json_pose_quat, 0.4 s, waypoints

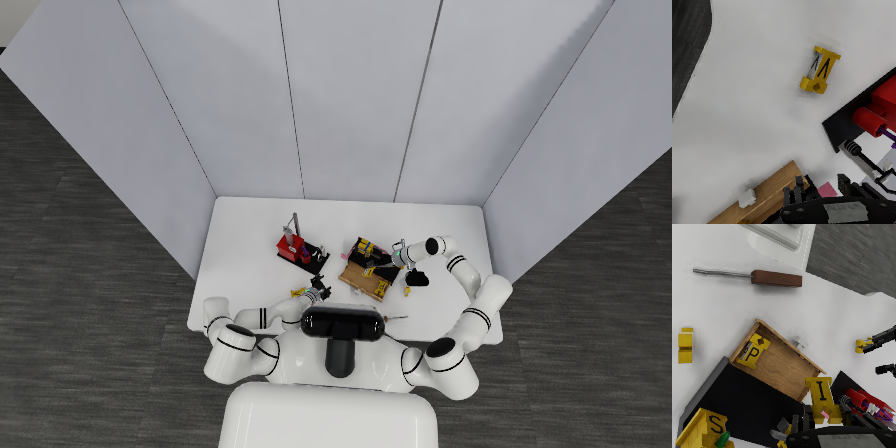R 398 -104 165, 12 52 -84, -24 84 49, 36. L 339 74 106, 61 -23 -76, 71 58 39, 44. Camera -151 -2 1458, 48 3 -88, 7 -100 0
{"right": {"position": [0.398, -0.104, 0.165], "rotation": [0.092, -0.099, 0.955, 0.265], "gripper": 0.036}, "left": {"position": [0.339, 0.074, 0.106], "rotation": [0.341, 0.454, 0.822, 0.049], "gripper": 0.044}}

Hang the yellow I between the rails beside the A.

{"right": {"position": [0.402, -0.149, 0.156], "rotation": [0.251, -0.412, 0.850, 0.210], "gripper": 0.024}, "left": {"position": [0.325, 0.154, 0.078], "rotation": [0.183, 0.523, 0.832, -0.007], "gripper": 0.046}}
